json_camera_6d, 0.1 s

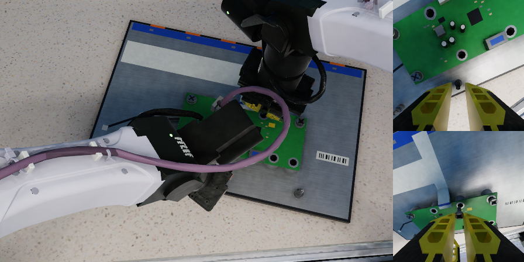R 105 -36 713, -5 40 92, 89 44 -14, 13. L 11 61 706, 18 11 98, 78 58 -21, 22. Camera 711, 2 -37 -93
{"right": {"position": [0.105, -0.036, 0.713], "rotation": [0.462, -0.804, 0.375, 0.885, 0.444, -0.139], "gripper": 0.013}, "left": {"position": [0.011, 0.061, 0.706], "rotation": [0.593, -0.805, -0.021, 0.785, 0.584, -0.208], "gripper": 0.022}}

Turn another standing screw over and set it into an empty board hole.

{"right": {"position": [0.107, -0.029, 0.725], "rotation": [0.463, -0.796, 0.390, 0.886, 0.428, -0.179], "gripper": 0.000}, "left": {"position": [0.011, 0.061, 0.706], "rotation": [0.594, -0.804, -0.022, 0.784, 0.585, -0.208], "gripper": 0.022}}
